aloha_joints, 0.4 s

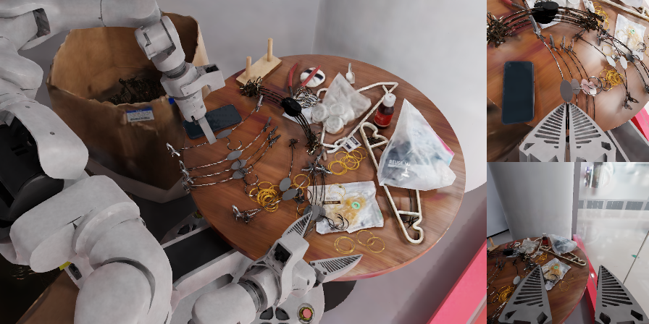R joints -163 -33 19 -164 34 -15 -28, 369 -265 212, 93 -1 -36, 0 -100 2, 119. L joints 33 72 58 -118 -136 64 50, 423 184 82, 16 -26 -95, -36 -91 19, 3. Camera -78 -486 1104, 40 44 -80, 73 -68 0
[0.579, 1.263, 1.010, -2.059, -2.372, 1.109, 0.867, 0.02, -2.837, -0.575, 0.339, -2.865, 0.595, -0.257, -0.489, 0.99]

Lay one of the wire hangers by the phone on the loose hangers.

[0.516, 1.188, 1.059, -2.063, -2.520, 1.041, 1.040, 0.00, -2.837, -0.575, 0.339, -2.865, 0.595, -0.257, -0.489, 0.99]
